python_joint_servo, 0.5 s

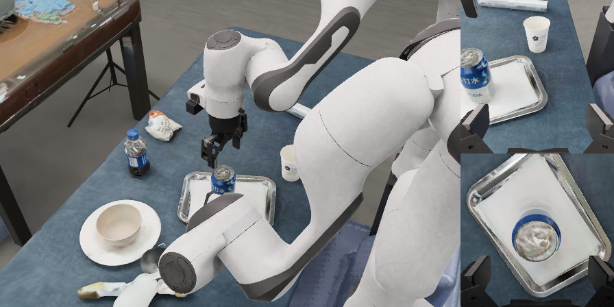R joints 19 10 18 -124 -4 133 8, 450 82 180, 0 0 -100, -23 -97 0, 85. L joints 3 -11 29 -154 -43 106 103, 320 252 196, 2 -83 -56, -100 0 -2, 85. Camera 68 855 1035, 31 -64 -70, -90 -43 0
right.servo_j([0.333, 0.177, 0.312, -2.156, -0.073, 2.325, 0.135])
right.gripper.move(0.085)
left.servo_j([0.047, -0.187, 0.511, -2.694, -0.753, 1.846, 1.797])
left.gripper.move(0.085)

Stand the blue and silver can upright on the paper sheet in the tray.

right.servo_j([0.331, 0.169, 0.315, -2.168, -0.069, 2.332, 0.133])
